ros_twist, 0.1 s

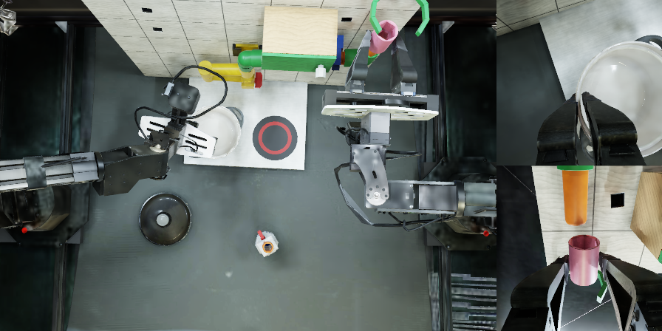R 226 -179 393, 100 -6 -2, 6 100 -2, 29. L 167 134 67, 47 -15 -87, -30 -95 1, 3. Camera -2 0 949, 9 1 -100, 1 -100 -1

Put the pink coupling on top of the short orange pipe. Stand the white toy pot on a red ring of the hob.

right_twist: {linear: {x: 0.031, y: -0.009, z: -0.004}, angular: {x: -0.05, y: -0.05, z: 0.04}}
right_gripper: {position: 0.000}
left_twist: {linear: {x: 0.000, y: -0.006, z: 0.003}, angular: {x: 0.00, y: 0.00, z: 0.00}}
left_gripper: {position: 0.000}
